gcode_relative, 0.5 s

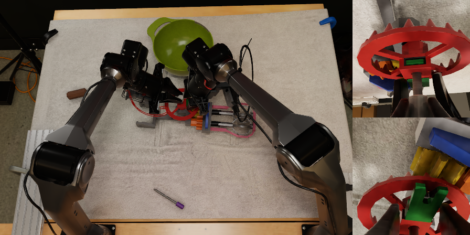R 371 41 75, -7 34 -94, -98 -22 -1, 32. L 371 74 104, -5 -72 -69, 100 -9 2, 14. Camera -33 17 968, 37 6 -93, 0 -100 -7

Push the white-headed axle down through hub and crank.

T1 G91 G1 X0.0 Y0.0 Z0.0 A0.0 B0.0 C0.0 S31.5
T2 G91 G1 X-4.5 Y4.9 Z5.8 A2.4 B0.9 C-0.1 S0.0
